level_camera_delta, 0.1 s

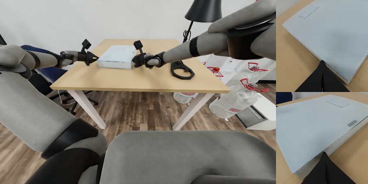R -34 268 576, -63 35 69, 73 -2 68, 0. L -297 264 600, 62 41 67, 59 32 -74, 0. Base. Camera 313, 0 72 69, 100 0 0

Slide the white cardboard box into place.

R500500500500500500500 L500500500 B494496512
